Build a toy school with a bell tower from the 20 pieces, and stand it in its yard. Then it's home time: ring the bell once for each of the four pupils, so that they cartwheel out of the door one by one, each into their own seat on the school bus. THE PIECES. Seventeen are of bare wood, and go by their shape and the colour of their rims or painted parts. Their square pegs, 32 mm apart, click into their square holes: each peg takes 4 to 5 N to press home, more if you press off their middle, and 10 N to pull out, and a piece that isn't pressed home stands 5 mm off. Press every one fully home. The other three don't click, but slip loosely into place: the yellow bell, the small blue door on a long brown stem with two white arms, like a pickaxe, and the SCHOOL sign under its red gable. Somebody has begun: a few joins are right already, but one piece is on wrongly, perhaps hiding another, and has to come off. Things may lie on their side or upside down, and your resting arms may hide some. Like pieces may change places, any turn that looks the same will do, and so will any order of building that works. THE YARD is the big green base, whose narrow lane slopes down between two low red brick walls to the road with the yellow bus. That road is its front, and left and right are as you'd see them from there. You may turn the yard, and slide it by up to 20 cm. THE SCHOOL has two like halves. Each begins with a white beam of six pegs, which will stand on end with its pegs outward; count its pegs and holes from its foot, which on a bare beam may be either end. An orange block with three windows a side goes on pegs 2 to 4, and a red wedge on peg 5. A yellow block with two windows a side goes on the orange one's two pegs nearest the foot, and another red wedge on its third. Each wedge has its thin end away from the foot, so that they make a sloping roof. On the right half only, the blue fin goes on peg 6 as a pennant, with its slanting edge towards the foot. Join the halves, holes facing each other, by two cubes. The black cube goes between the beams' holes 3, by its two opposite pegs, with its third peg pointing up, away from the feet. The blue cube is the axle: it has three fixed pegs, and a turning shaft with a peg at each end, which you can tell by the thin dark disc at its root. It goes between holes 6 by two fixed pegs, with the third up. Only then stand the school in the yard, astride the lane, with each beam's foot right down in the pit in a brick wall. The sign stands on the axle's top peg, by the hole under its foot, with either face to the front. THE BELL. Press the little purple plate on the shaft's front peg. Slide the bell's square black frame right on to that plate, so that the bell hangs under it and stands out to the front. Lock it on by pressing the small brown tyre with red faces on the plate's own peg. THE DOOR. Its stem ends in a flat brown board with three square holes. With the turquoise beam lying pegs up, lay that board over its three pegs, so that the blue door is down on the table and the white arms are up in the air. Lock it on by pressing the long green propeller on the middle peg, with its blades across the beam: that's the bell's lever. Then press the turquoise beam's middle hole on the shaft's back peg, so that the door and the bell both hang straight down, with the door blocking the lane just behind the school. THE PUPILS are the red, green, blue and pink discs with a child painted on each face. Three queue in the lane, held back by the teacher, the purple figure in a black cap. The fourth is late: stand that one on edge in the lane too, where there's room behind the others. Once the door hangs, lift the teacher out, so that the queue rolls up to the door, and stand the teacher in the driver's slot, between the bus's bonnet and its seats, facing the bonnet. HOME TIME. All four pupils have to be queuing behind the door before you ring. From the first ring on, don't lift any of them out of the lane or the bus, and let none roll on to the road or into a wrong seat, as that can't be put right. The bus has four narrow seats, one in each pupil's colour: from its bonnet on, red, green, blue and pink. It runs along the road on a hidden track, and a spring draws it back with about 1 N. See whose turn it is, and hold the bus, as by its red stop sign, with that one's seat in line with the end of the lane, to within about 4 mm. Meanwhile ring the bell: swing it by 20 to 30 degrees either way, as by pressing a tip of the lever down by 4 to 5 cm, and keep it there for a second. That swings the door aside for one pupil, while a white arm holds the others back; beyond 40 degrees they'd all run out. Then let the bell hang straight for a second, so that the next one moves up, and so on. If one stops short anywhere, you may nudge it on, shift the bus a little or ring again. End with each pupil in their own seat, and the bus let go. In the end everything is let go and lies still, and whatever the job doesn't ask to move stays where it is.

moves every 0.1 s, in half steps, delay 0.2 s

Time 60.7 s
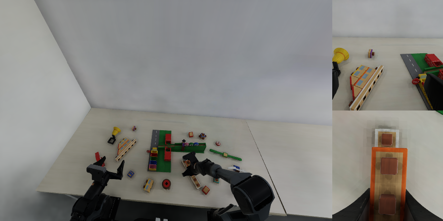C546 R548718331490596528591497542031 L439674328520520596598498479100

hold
R502502500504498498490
R502502504506496494490
R502502504506498496490
hold
hold
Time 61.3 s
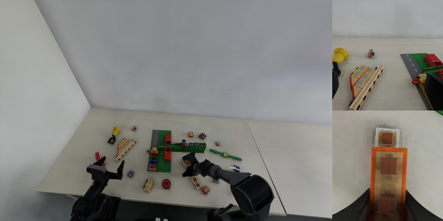C546 R548719332492595530590494543031 L439674328520520596598498479100

hold
hold
R502502502498502496490
R504504502495506492490
R504502504495506492490
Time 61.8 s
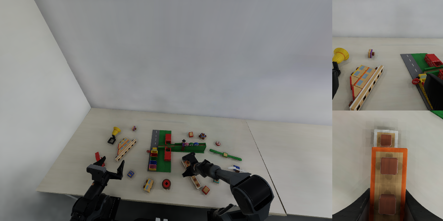C546 R548719332492595530590494543031 L439674328520520596598498479100

R504498504498504494490
hold
hold
hold
hold
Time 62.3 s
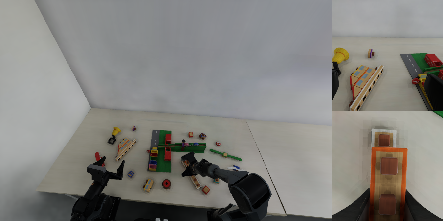C546 R549719332495595530591492541031 L439674328520520596598498479100

hold
hold
hold
hold
R500498500
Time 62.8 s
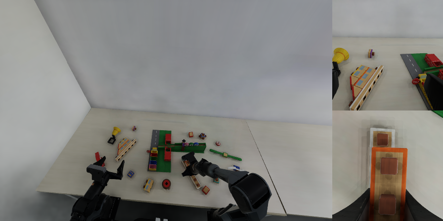C546 R549719332496596529591491541031 L439674328520520596598498479100

R500496500
R500494500
R500490500
R496490496498500506490
R494490494499500512490
R492490495497498516490
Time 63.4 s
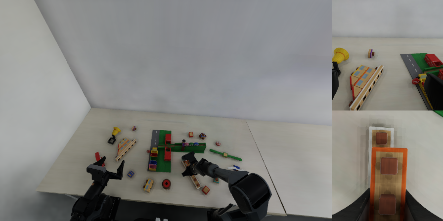C546 R549719332497596528591491542031 L439674328520520596598498479100

R494492494497498516490
R498498496499498512490
R500504496500500506490
hold
hold
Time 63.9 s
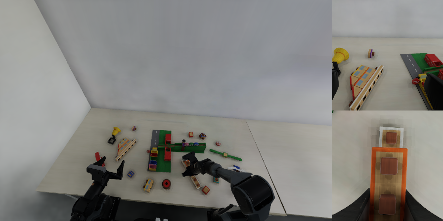C546 R547718330488596524590500544031 L439674328520520596598498479100

hold
hold
hold
hold
hold
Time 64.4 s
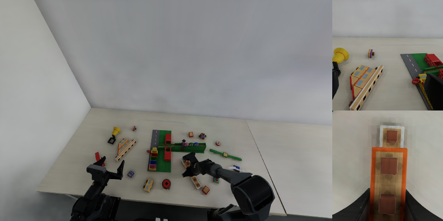C546 R548719330488596525590500543031 L439674328520520596598498479100

hold
hold
R500500502502502502490
R502502504
hold
hold
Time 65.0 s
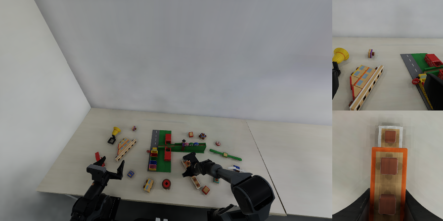C546 R548719330488596526591500542031 L439674328520520596598498479100

hold
hold
hold
R498502498
R498504496
